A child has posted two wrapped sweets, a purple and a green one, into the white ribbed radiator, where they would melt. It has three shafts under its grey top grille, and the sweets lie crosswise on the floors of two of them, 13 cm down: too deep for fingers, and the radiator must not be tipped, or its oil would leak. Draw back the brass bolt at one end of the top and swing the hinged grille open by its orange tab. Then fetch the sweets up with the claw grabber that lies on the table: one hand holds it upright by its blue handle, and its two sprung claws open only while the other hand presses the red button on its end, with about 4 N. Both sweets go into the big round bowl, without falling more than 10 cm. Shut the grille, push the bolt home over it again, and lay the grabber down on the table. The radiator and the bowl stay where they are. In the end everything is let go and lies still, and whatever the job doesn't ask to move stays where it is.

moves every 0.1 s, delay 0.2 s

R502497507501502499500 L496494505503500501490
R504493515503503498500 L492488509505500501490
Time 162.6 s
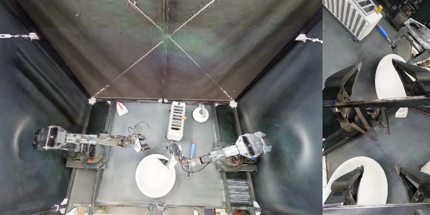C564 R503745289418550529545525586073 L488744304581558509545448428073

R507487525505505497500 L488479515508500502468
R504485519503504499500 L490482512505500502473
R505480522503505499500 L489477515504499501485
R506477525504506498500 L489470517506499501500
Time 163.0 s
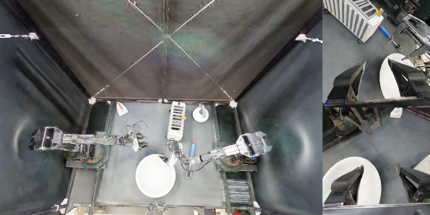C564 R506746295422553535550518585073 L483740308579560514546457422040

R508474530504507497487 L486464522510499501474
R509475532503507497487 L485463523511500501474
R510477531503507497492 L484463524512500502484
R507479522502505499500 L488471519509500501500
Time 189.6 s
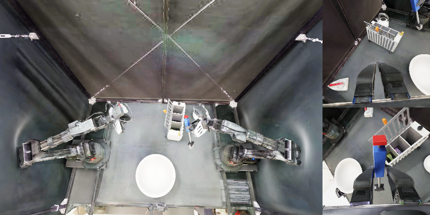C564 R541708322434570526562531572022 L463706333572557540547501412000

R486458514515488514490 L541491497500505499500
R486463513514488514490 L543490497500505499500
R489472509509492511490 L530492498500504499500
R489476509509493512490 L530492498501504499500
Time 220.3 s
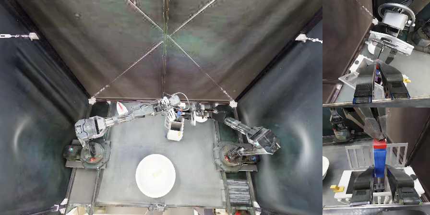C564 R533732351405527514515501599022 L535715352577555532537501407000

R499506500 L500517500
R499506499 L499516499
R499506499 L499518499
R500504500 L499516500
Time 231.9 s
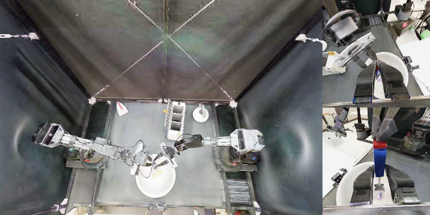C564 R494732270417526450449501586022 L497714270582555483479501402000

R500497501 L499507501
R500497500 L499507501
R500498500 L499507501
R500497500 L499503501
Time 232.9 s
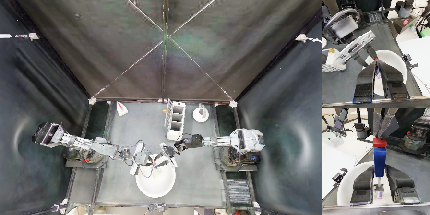C564 R495731270418526450449503586022 L495713271580558484480501402000

R500482501501500500490 L478475505500501497514
R500479501 L471478506500501497514
R500475502501501499490 L464480507500501497511
R502477502500501497490 L462488508500500498528
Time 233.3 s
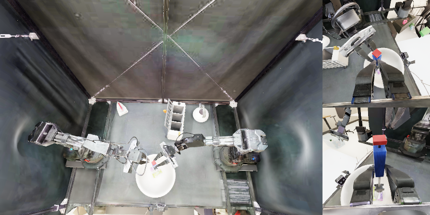C564 R495724270418526449449504586022 L486705273580558484480501402012

R504480502498501495490 L460492508500501499527
R505481503497501494490 L459495507500501499516
R503487504499501496490 L471496504
R504491504497501494490 L471497505500500499523
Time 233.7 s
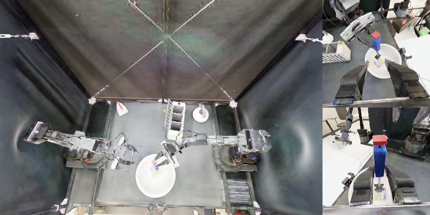C564 R496717269419528448449512585022 L471702277580557484480501402040

R506496505494502491490 L467498506500500499523
R507497506494503490490 L466497506500501499513
R510501506493503488490 L473498505500501499509
R512503506492504486490 L479498503500500500508
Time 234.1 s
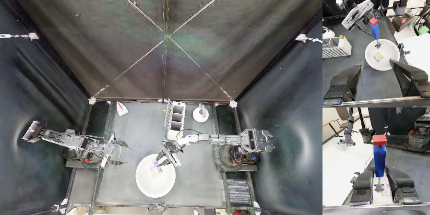C564 R499716269422532447452524585022 L460702279581557484480501402062

R514508507491505484490 L488498501500501500505
R514510508491505483490 L495498499
R515516508491506482490
R516519508491506481490
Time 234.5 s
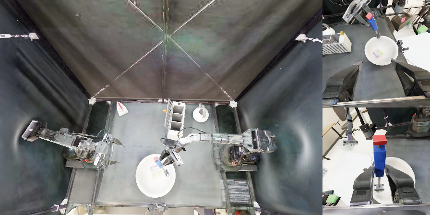C564 R504717269426539445462544581022 L455701279580557483479501402070

R517521508492507481490 L501498501
R517521509493507481490 L501498501
R518522510493508481490 L501498501
R519521510493508481490 L501498501
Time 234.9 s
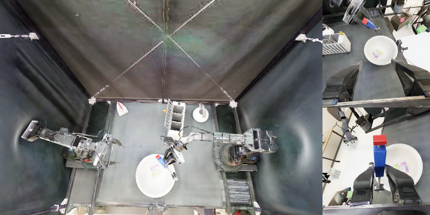C564 R509722271433548444480562576022 L455702279580557483479501402070

R519522511494509481490 L501498501
R519522511495510481490 L501498500
R519522511495510481490 L501498500
R519522512495511481490
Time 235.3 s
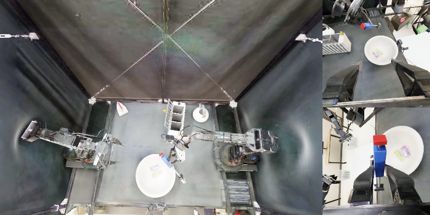C564 R516727273440557444504572569022 L455702280580557483479501402070

R519522512496511481490
R519522513496511481490
R520522513497512482490
R520521514497513482490
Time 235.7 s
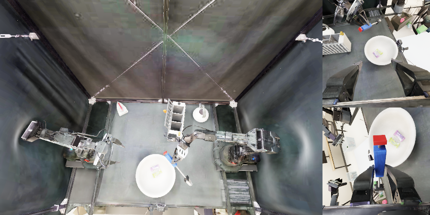C564 R522733275447565446529574561022 L455701280580557483479501402070

R521521514498513482490
R521522514498513481490
R521522514499513482490
R521521515499514482490
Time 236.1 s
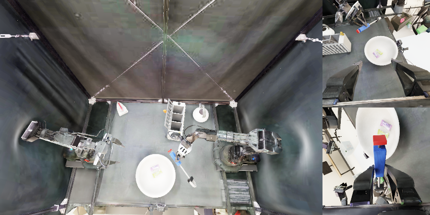C564 R528738277454572449551569551022 L455701280581557483479501402070

R521521516500514482490
R521521516500515483490
R522522516501515483490
R522521516501515483490
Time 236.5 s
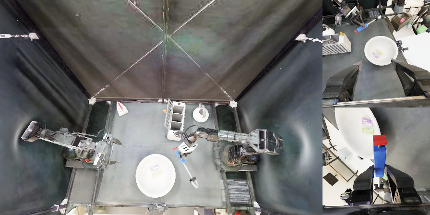C564 R536744281463580453575556537022 L455701280580557483479501402070

R523522516502515483490
R523522517502516483490
R523523517502516483490
R523523517503516484490
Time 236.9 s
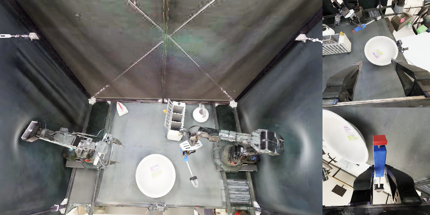C564 R543749285472587459590539521022 L455701280580557483479501402070

R524525517504517484490
R524526517504517484490
R522526517504516486490
R519524516504514488490
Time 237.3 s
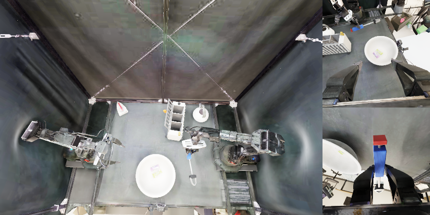C564 R551755289481592465598521502022 L455701280580557483479501402070

R517522514504511490490
R512517510503507493490
R510516509503505494490
R509516509503505494490
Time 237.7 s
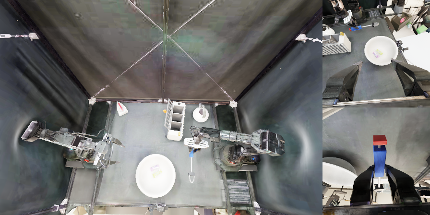C564 R555760293486594469599511488022 L455701280580557483479501402070

R509517508503505494490
R509517508503505494490
R509516507502504494490
R509516507502504494490
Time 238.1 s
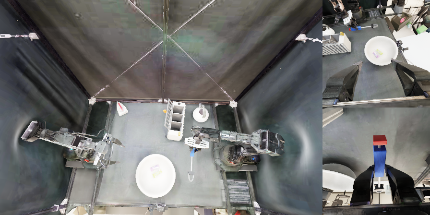C564 R557762294488595472598508483022 L455701280580557483479501402070

R509516508502504494490
R507514507502503495490
R506512506502502496490
R505510504502501497490
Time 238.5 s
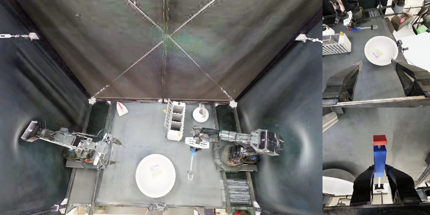C564 R558764295490596473598505480022 L455701280580557483479501402070

R505509504
R505509504
R505509504
R503507502
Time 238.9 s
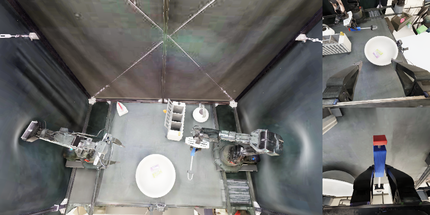C564 R559765295490596473598504479022 L455701280580557483479501402070

R502505502
R501502501
hold
hold
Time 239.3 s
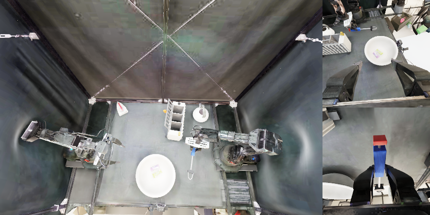C564 R560767296492596474598502479022 L455701280580557483479501402070

hold
R502513501500502499490
R503523502500503498490
R504523502500503498490
R502520501
R500518500
